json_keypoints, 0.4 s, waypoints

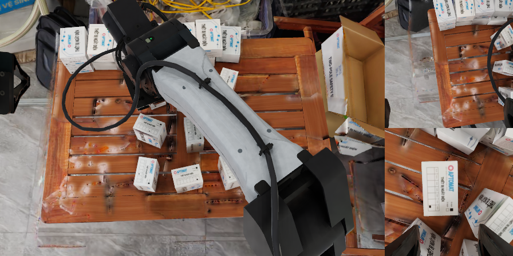R 376 79 106, 26 12 -96, 46 -89 2, 51. L 277 272 306, 48 0 -88, 1 -100 0, 98. Camera 100 -15 703, 32 3 -95, 10 -99 0
{"right": {"points": [345.2, 64.8, 221.0, 359.9, 110.3, 105.4, 392.8, 47.6, 106.5]}, "left": {"points": [219.6, 271.7, 411.8, 277.2, 212.8, 306.4, 276.3, 331.0, 306.2]}}

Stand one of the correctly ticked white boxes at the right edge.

{"right": {"points": [367.2, 80.7, 157.8, 385.7, 127.5, 43.4, 415.3, 64.1, 43.6]}}
